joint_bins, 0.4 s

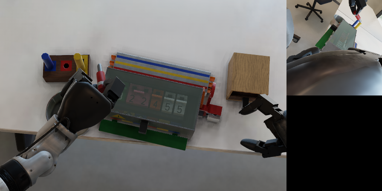R joints 1 -67 22 7 19 -37 -7, 262 -169 156, 5 92 -38, 85 16 51, 51, tips -31 49 136, -32 106 128, -56 38 53. L joints -33 68 -59 -16 58 21 31, 332 122 160, 64 -17 -75, 29 -85 44, 15, tips 28 72 126, 29 94 123, 58 42 50. Camera 44 21 1020, 30 2 -95, 5 -100 0

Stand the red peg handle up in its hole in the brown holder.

128 128 128 128 128 128 128 154 128 128 128 128 128 128 128 128 128 140 132 146 112 85 149 109 0 128 128 128 128 128 128 128 128 128
